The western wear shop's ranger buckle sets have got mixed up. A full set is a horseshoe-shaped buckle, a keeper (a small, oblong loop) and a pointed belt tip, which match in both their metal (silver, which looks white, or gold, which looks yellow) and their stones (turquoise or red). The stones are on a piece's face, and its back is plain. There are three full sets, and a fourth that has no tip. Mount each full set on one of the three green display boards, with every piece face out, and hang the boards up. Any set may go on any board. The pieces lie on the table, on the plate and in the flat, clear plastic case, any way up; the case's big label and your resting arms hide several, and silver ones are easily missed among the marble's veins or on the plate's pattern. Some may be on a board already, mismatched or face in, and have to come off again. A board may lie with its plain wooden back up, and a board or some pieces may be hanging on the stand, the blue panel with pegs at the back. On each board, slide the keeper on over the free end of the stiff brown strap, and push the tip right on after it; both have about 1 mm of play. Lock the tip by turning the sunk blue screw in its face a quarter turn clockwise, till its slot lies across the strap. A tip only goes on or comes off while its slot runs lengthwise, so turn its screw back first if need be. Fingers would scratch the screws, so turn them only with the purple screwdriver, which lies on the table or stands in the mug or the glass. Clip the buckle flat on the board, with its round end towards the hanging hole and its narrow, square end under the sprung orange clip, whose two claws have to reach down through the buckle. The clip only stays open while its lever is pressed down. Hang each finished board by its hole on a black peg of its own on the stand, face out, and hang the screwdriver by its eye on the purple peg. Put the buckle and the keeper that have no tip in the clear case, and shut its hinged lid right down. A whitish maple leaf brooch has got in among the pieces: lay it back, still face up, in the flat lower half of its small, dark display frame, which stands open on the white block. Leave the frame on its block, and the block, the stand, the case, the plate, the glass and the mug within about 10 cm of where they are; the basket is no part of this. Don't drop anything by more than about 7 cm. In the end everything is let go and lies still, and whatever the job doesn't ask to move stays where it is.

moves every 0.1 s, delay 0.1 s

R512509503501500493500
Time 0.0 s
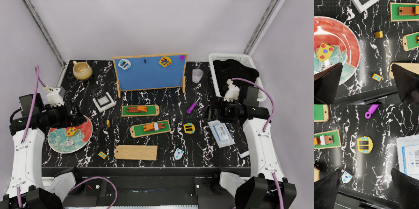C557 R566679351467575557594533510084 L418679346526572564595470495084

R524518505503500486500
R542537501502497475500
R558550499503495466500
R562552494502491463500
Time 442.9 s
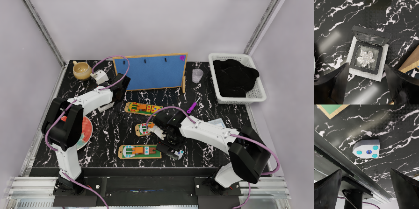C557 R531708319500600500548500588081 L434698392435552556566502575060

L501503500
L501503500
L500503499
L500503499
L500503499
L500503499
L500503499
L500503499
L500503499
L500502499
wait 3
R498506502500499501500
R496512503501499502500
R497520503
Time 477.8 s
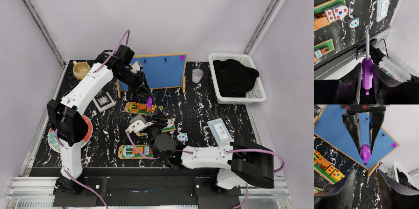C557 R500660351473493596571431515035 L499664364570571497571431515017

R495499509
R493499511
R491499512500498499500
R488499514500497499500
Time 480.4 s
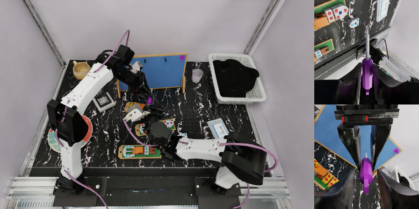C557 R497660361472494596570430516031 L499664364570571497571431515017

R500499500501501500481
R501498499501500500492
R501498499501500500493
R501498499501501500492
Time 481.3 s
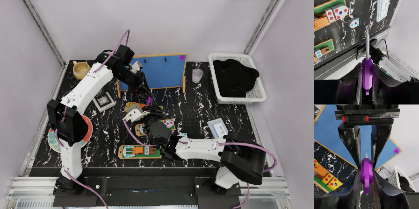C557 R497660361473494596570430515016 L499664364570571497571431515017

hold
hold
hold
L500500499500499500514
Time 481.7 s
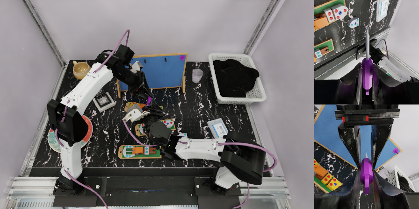C557 R497660361473493596570430515016 L499664364570571497571431515017

L500500499500499500513
L500501499500499500512
R500502500
R500504500
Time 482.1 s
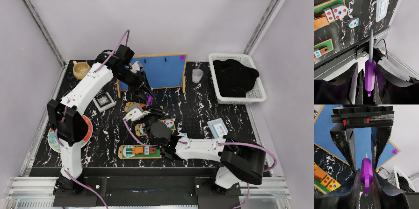C557 R498659361474491596571431513016 L499664364570571497571431516029

R500504500
R500504500
R500503499 L498498497500500501500
R500503499 L497498495499500501500
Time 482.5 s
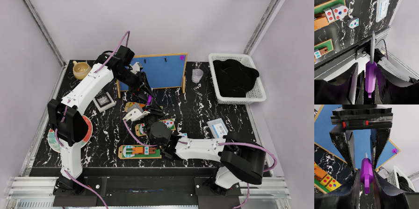C557 R498659361474492596570430514016 L500665364571571497570431516029

R500502499 L486489494497500502500
R501502500 L476480492496500502500
R501502500 L470471496499500501500
L467465503503500499500
L476473502503501499500
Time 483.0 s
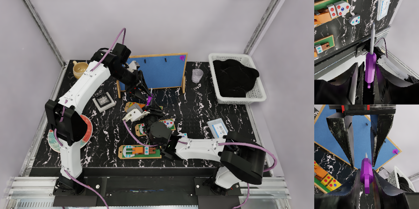C557 R497659361473493596570430514016 L495661364570572497571432518029

L486482498502502499500
L495492493499503499500
L498496493498503499500
L499495495499503499500
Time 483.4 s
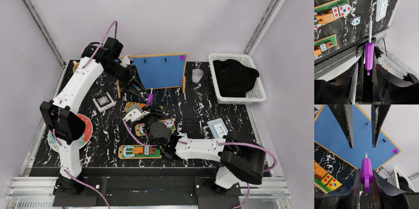C557 R497660361473493596570430514016 L490657366569572500571432517029

L499495496500503499500
L500496498
hold
hold
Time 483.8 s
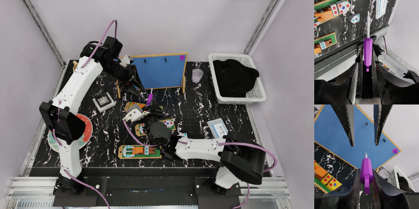C557 R497660361473493596570430514016 L490655364570571499571431515029

L500503501
L501503502
L500503503
L500503503
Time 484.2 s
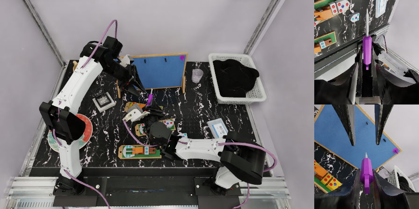C557 R497660361473493596570430515017 L490655364570571498571431515029

L500502502
hold
hold
hold
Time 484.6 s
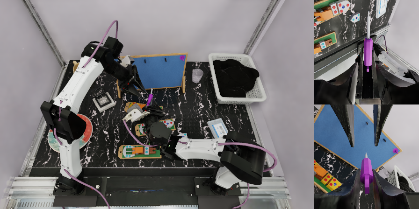C557 R497660361473493596570430515017 L490655364570571497571431515029

R496511508494495493490 L498507507507504499493
R492522515489491485490 L497514514513508498493
R499533529478489480490 L490533525525518499494
R505538540471487479490 L485550532535527499500
R519537538462489484490 L480563536542534501500
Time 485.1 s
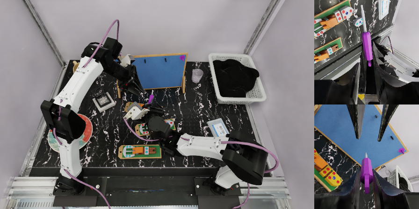C557 R499667367469508595559424525016 L488660367570571500571430501022

R530539529456490488490 L477570538546538501500
R534539511451491492490 L476571538549541502500
R535537498447491495490 L475570538550542502500
R525530488446490498490 L475567536551543502500
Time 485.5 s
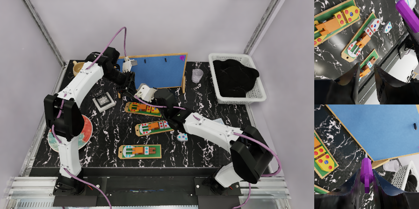C557 R510674380469544584550433554016 L480680376569572502565439454022

R515527484446488499490 L475565535551543502500
R496529484450483498490 L475563530550543503500
R483530484454479497490 L475561527548543503500
R475528484461477498490 L480549518539537503500
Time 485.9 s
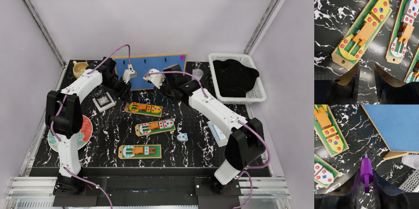C557 R515676383464574556546461580016 L471700384569573505539469413022

R473524485466476500490 L485539511530530502500
R477522486472477501490 L493523506520520501500
R479519489476479503490 L499512503512513500500
R484521493482482503490 L501507501507507499500
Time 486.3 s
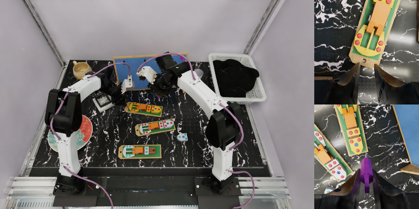C557 R507682383457586526530486594016 L466710387568573506514495401022

R487523497487486504490 L502506499503504499500
R493524496491490502490 L502506497
R497523497494493502490 L501506496
R498516498496495502490 L501506495
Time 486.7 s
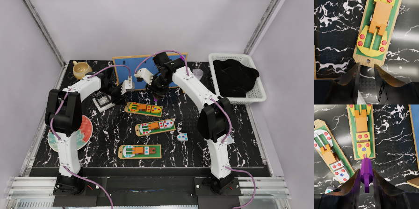C557 R503687382454588513521497598017 L466710388568573507510500400022

R498514498497495502490 L501504496
R497510500498496502490 L501503498
R497507501498496502490
R497507501498496502490
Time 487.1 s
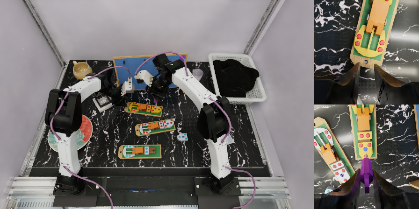C557 R504689381455588511519498598017 L466712387569572506509500400022

R497507501498496502490
R497507501498497502490
R498506501
R498503501
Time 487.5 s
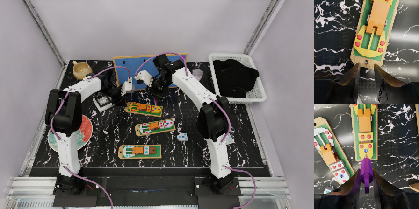C557 R503691381453588508517500599017 L466712388569572506509500400022

hold
R499497501
R499497501
R499497501
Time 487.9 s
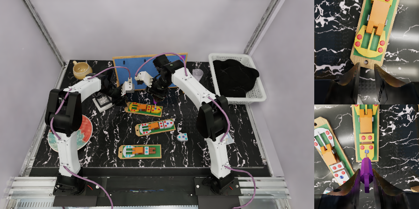C557 R503692381453588507516501599017 L466712388569572506509500400022

R500498501
hold
hold
hold
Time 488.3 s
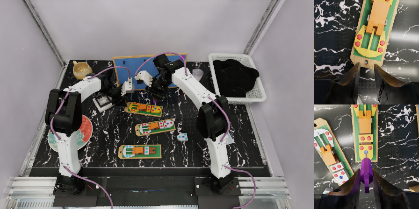C557 R503691382452587508516500599017 L466712388569572506509500400022

hold
R500503501501500501490 L501503503502500500500
R499505503501500502490 L501507506503499499500
R500508503 L501514505503499499500
R501510501 L500519503
R502511497 L498521500500499501500
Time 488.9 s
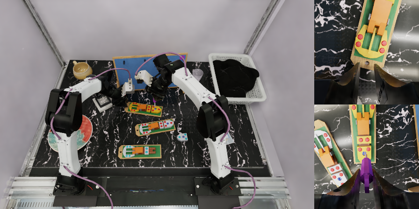C557 R502692383451587509516499599017 L466714388569572507509501400022

R502510496 L496520497498499502500
R502506496 L496515498498499502500
R501500497 L496515497497499502500
R500496498 L496515497497499502500
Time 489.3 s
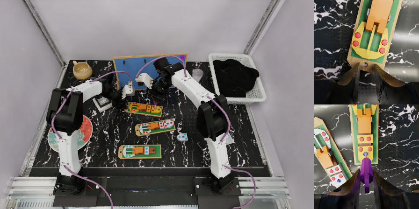C557 R503696382452587507516501599017 L466718387569572507510500400022

R500495499 L496515497497499502500
R501495498 L496515497498499503500
R501494498 L496515496498499503500
R501492499 L496515496498499503500
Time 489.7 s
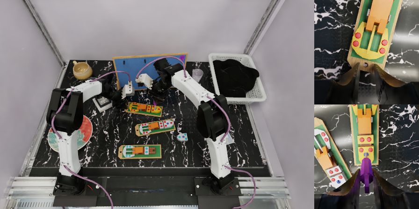C557 R503697382452587507516501599017 L466718387570571506510500400022

R500493499 L495515496497499504500
R500495500 L495515496497499504500
R500498500 L495515496497499504500
L495515496497499504500
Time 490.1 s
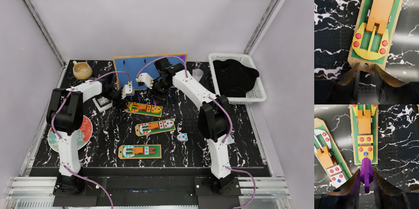C557 R503694382451586509516499599017 L466718387571571507510500400022

L495514496497499504500
L495514496497499504500
R500502500499500499490 L495514496497499504500
R500503500 L495514496497499504500
R500504500498500499490 L495514496497499504500
R500505500 L495514496497499504500
R500507500 L495514496497499504500
R500508500497500498490 L495514496497499504500
R500509499497500498490 L495514496497499504500
R500509499497500498490 L495514496497499504500
R500509500497500498490 L495514496497499504500
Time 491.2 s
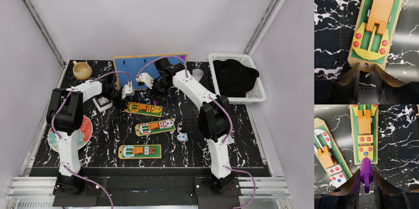C557 R503694382450586509516499599017 L466718387571571507510500400022

R500509500497500498490 L495514496497499504500
R500509500497500498490 L495514496497499504500
R500509500 L495514496497499504500
R501508499 L495515496497499504500
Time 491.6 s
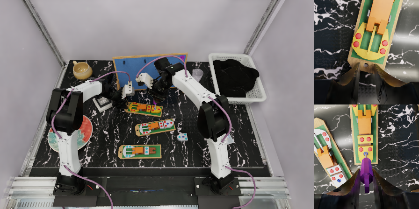C557 R503695382451587508516500599017 L466718387571571507510500400022

R501504499 L495514496497499504500
L495514496497499504500
L495514496497499504500
L495514496497499504500
R501502499 L495515496497499504500
R502503498499500499490 L495514496497499504500
R503507497498500498490 L495515496497499504500
R505510496497500497490 L495515496497499504500
R506514498497501496490 L495514496497499504500
R507517500498502495490 L495514496497499504500
R506517503499515494490 L495514496497499504500
R507517505501527494490 L495514496497499504500
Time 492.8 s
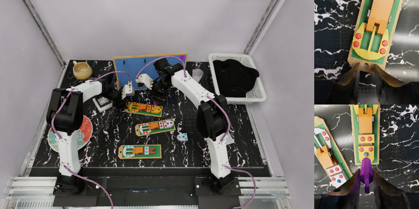C557 R503697382452587506516502599017 L466718387571571507510500400022

R509517504501543493490 L495514496497499504500
R513518502501553492490 L495515496497499504500
R515518500500561490490 L495514496497499504500
R518519497499565489490 L495514496497499504500
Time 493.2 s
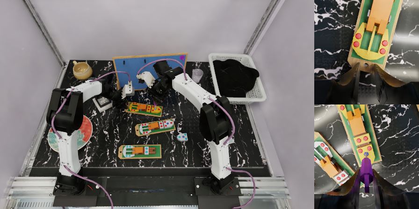C557 R503697382457588521547502588017 L466718387571571507510500400022

R520519494498567489490 L495514496497499504500
R523520490498568489490 L495515496497499504500
R524520487497568489490 L495514496497499504500
R525520484496568488490 L495514496497499504500
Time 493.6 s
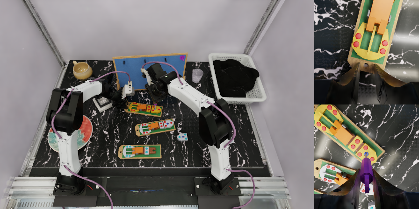C557 R504697383477589540587501550017 L466718387571571507510500400022

R522518484496566489490 L495514496497499504500
R518517486496565491490 L495514496497499504500
R512517488497554494490 L495515496497499504500
R506517490497544497490 L495515496497499504500
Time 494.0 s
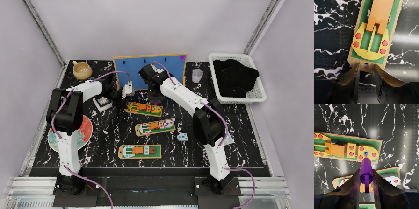C557 R505697383503589545600500494017 L466718387571571507510500400022

R506517490497529497490 L495514496497499504500
R505517490497518497490 L495514496497499504500
R505516490498511496490 L495514496497499504500
R504516490497506496490 L495514496497499504500
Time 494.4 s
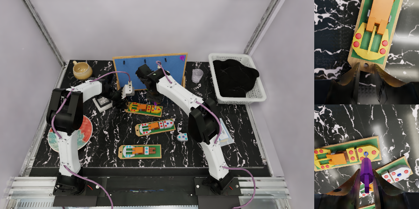C557 R506697382513590543595502467017 L466718387571571507510500400022

R504517490497504495490 L495515496497499504500
R503516491497503495490 L495514496497499504500
R503516491497502495490 L495514496497499504500
R504516491496501496490 L495515496497499504500
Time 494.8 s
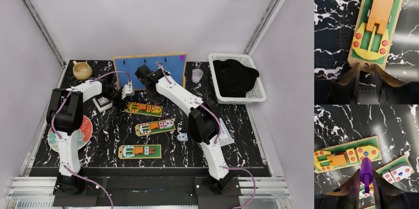C557 R506697382515589543593501464017 L466718387571571507510500400022

R504516492496501496490 L495514496497499504500
R504516492495501497490 L495514496497499504500
R504516492495500497490 L495514496497499504500
R504515494496499497490 L495514496497499504500
